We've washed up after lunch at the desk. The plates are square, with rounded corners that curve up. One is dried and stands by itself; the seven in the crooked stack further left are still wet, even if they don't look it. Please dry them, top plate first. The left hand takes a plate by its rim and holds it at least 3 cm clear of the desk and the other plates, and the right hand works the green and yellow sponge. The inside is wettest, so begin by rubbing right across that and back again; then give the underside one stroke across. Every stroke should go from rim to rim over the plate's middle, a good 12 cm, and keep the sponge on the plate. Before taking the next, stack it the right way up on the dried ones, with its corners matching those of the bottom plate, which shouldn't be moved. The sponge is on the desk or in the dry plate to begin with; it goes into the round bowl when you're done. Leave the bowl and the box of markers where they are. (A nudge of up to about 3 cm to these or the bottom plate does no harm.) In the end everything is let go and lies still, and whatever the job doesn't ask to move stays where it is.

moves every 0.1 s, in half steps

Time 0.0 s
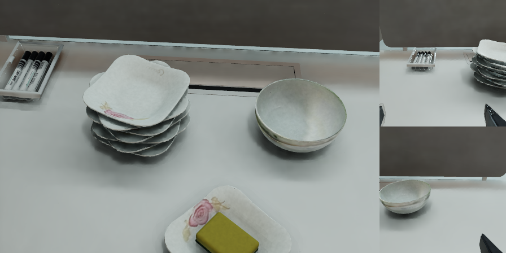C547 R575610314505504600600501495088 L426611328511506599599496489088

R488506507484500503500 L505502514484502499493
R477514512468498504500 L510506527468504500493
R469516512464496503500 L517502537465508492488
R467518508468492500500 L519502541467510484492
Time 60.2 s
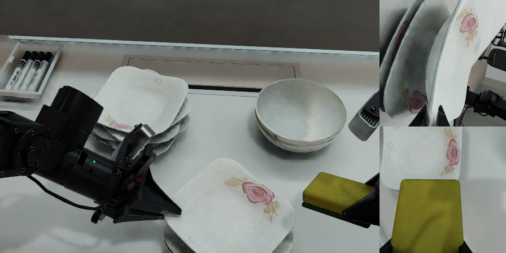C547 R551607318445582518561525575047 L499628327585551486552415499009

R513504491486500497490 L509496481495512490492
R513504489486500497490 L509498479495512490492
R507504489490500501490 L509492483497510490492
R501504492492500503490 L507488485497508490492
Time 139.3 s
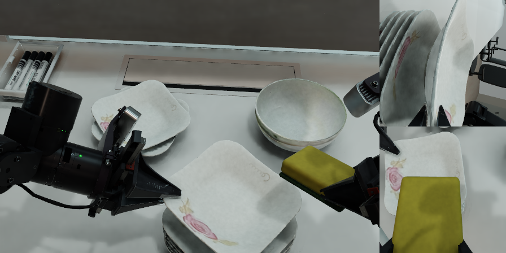C547 R543595317444575535573524564047 L499618328589545501545411498010

R509502487484492501490 L509500485501510492491
R509500485486492501490 L509500485501510492491
R509500485486492501490 L509500485501510492491
R505500486488492501490 L507498485501508492491
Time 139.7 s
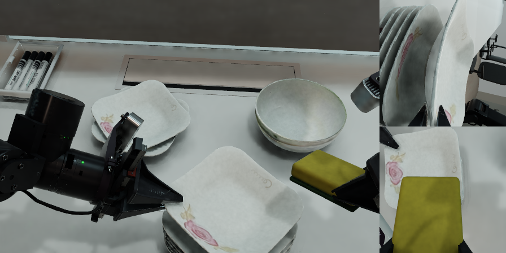C547 R546596316445579529572527564047 L499620327590544500544410497010

R499500488490494503490 L507494487501508492491
R495498488494496504490 L507490489502508494491
R493498488496496504490 L507488491502508494491
R493498488498496504490 L505490492500506494491
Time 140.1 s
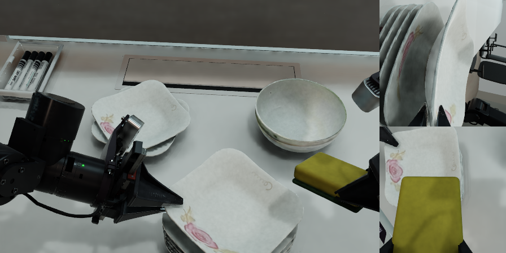C547 R546596316445579526572528564047 L500620326590544499543410496010

R493498488498496504490 L505488492500506494491
R495498492 L506490494500506494491
R498500496 L504494496
L502496498
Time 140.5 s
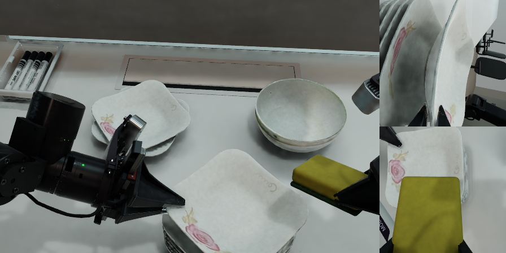C547 R545595315444579525570530565047 L500619325591541497541409496010

hold
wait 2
L500514502
L502530506
L500538504
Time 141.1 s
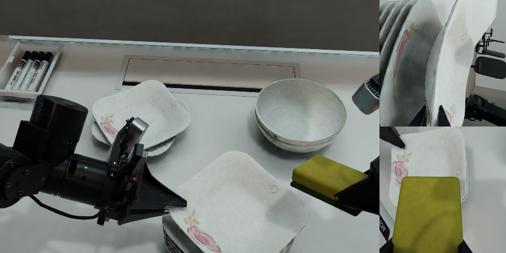C547 R545595315443579525570530565047 L501622326591541496540409495010

L498534502
L498522502
L498516502
L496512502
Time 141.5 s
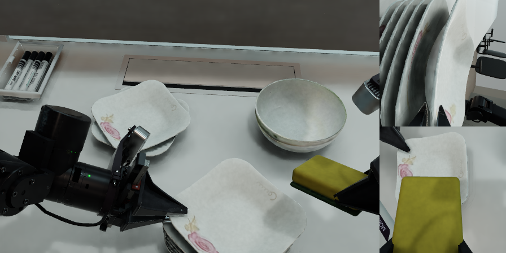C547 R545595315443579525570530565047 L501625326591541496540409495010

L496508500
L496506500500500502514
L498506500500500502509
L496506500500498502507
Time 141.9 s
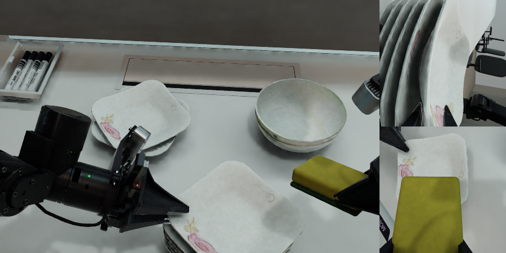C547 R545595315443579525570530565047 L501625325592539495539408494019

L496510502
L496510502
L496508504
L494510502
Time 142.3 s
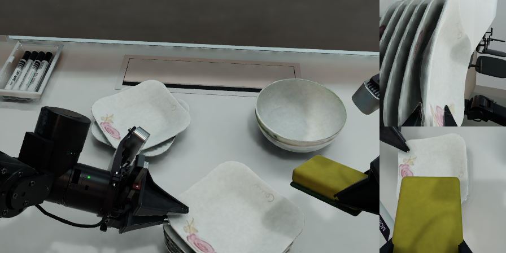C547 R545595315443579525570530565047 L501626326592540496540408494019

L490512503
L480510501
L472508500
L458502499
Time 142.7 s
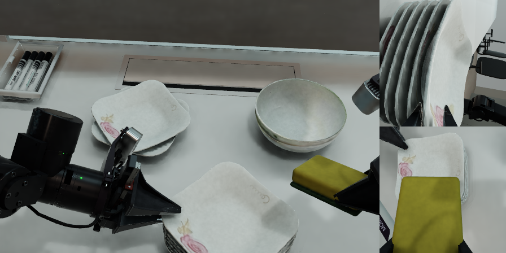C547 R545595315443579525570530565047 L497626326592540497540409494019

L446498498
L444494500494498502500
L450490500490494503500
L460492505488486503500
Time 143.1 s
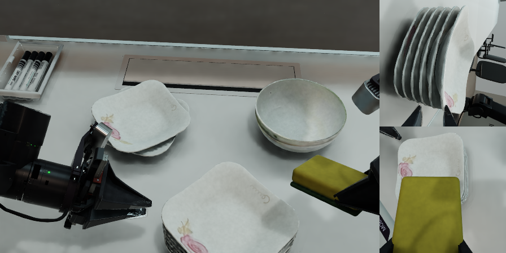C547 R545595315443579525570530565047 L488624328591541501541409498019

L467494510488480503500
L473502518488474503500
L478506526490468507500
L482508531490464507500
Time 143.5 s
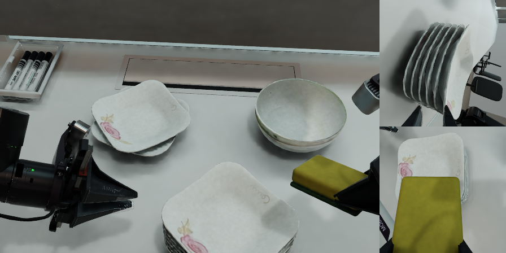C547 R545595315443579525570530565047 L483624330590543510542410508019

L482510533490460507500
L484514535490458507500
L488514535490458507500
L489514537490456507500
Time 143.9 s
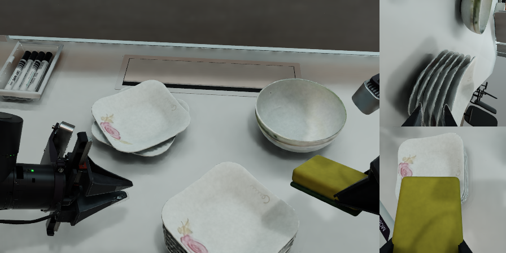C547 R545595315443579525570530565047 L481626337582548531541412525019

L489514537490456507500
L489514539492456507500
L489516539492454507500
L487518539492454507500
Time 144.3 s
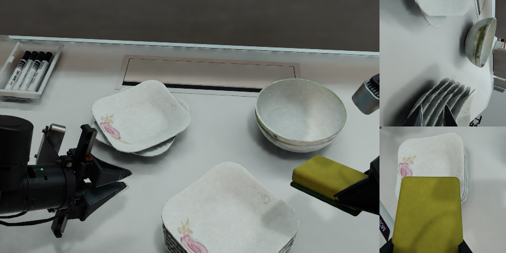C547 R545595315443579525570530565047 L480628342572552546538415537019

L487520539492454507500
L485522539492454507500
L487520541494454504500
L485518543498454504500
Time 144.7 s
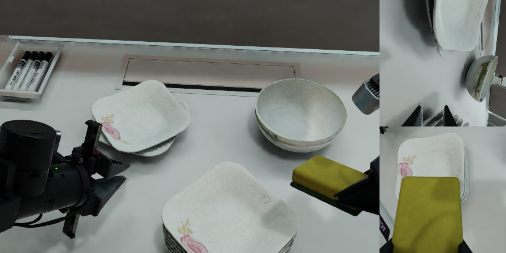C547 R545595315443579525570530565047 L478632349554557562528418550019

L485518543500454506500
L485516543502454506500
L485514541504460506500
L486512533504468504500
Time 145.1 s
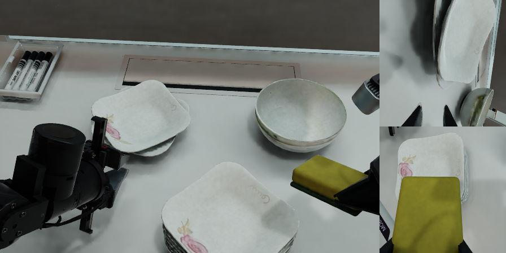C547 R545595315443579525570530565047 L477635356536558573519419555019

L486510527506474504500
L490506523506478504500
L489506521506480504500
L491504521506482504500
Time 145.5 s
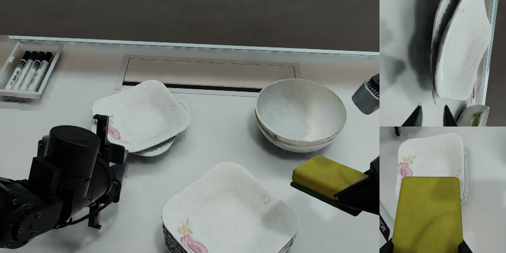C547 R545595315443579525570530565047 L476636360527556579514417554019

L489506519506482504500
L489506519506482506500
L491504513504486504500
L492502507502492502500
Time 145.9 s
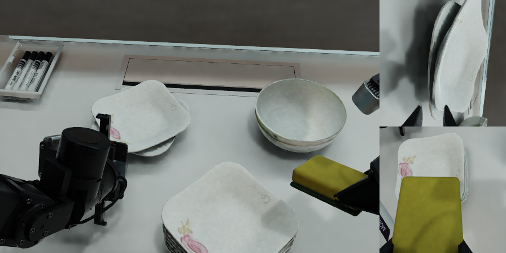C547 R545595315443579525570530565047 L475637362521554582511416553019

L494502504
L494502502
L492502503
L492502503
L494502502
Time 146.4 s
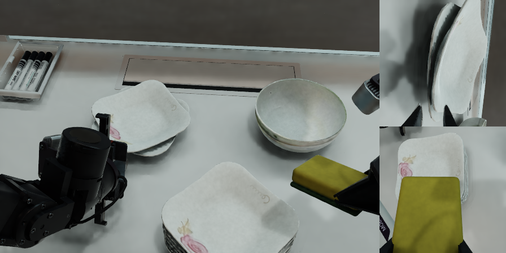C547 R545595315443579525570530565047 L475637362520554582511416553019

L496502500
hold
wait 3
L498494504
L499488510502500500500
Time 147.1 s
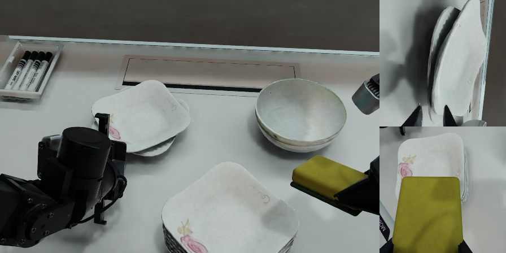C547 R545595315443579525570530565047 L474637363519554582511416552019

L501502516
L503518518
L506524522
L508518526
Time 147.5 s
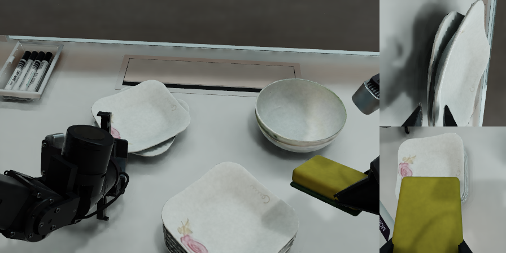C547 R545595315443579525570530565047 L474640367518554583510416553019

L510502523
L507494516
L507486512514504497495
L505486508526504496495
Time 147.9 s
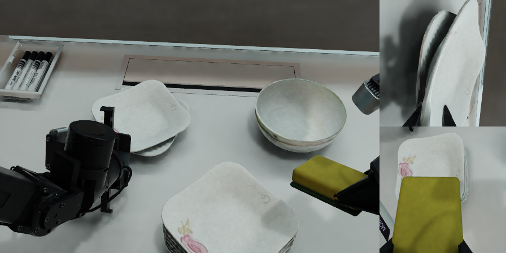C547 R545595315443579525570530565047 L475640369519550585510413549016

L505484508524502496483
L502482506514500497486
L502482506508500497494
L502484506506500498494
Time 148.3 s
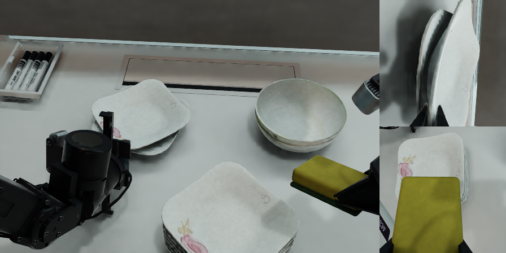C547 R545595315443579525570530565047 L475640369520545587510411544007

L502484506506500498494
L502474506506500498494
L502464506506500498494
R496500500 L502450506506500498494
R494500498500498500490 L502442504
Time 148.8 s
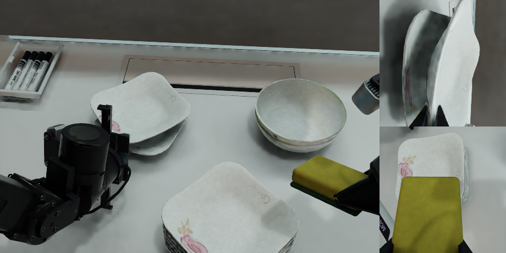C547 R545595315443579525570530565047 L475635370520543588509410542007

R492502501500496500490 L507442491500514504494
R490502501500494498490 L515446481497528508494
R488502501502494498490 L524452468495540512494
R488500501502494498490 L529456462495544512494
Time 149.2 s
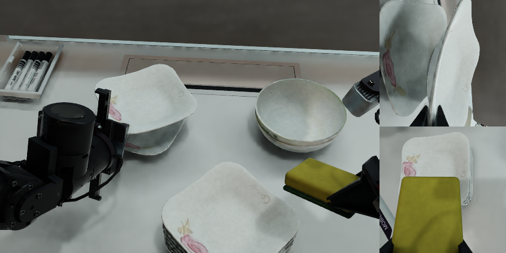C547 R543596315443579523568531566047 L477626367529546584518411542007

R490500503502496496490 L531456458495546514494
R492502505502496496490 L531454458497546514494
R492502505504496496490 L531452458497544512494
R492502505504496496490 L529454456497544512494
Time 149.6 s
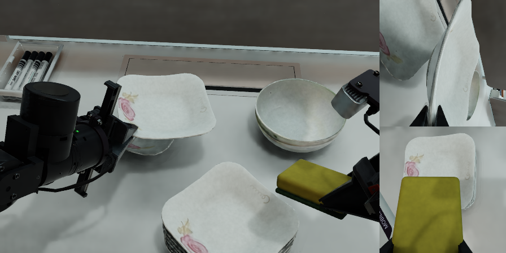C547 R541596315443579521566529569047 L482618358547553571539416538007

R492502505502496496490 L527454456497544512494
R492502505502496494490 L527452456497544512494
R492502503502496494490 L529452454497544512494
R492502503504496496490 L529452454497544512494
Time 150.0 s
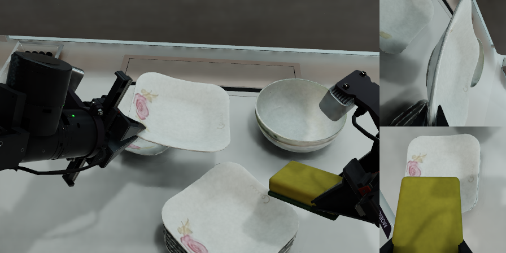C547 R539597315443580519564528572047 L486611351557559556554421528007

R492502505502496496490 L529452452497544512494
R492502505502496496490 L528452448495546512494
R492502505502496496490 L530452444493548513494
R492500503504496496490 L530456446493548513494
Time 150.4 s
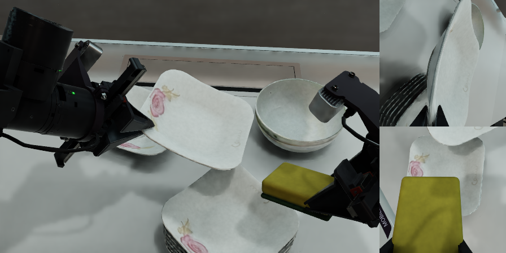C547 R537597315443581517562528573047 L490603345563565542565426517007

R496500504 L521476458493534509494
R496500504 L517482461492530507494
R496500504502498496490 L515478463492528505494
R496500504 L519472463492530503494
